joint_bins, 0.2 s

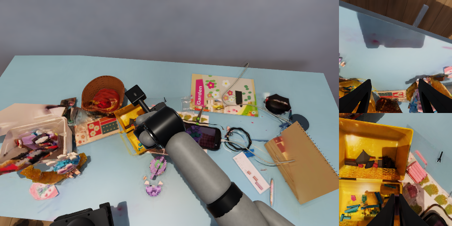R joints -19 -14 -34 -77 -1 68 3, 552 92 67, 50 18 -85, 58 -80 18, 6. L joints -80 71 -114 -124 -63 2 -43, 287 215 100, 34 8 -94, -25 97 0, 58. Camera 277 49 597, 49 -2 -87, -2 -100 1

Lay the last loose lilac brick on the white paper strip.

111 161 105 115 156 110 129 4 128 128 128 128 128 128 128 166
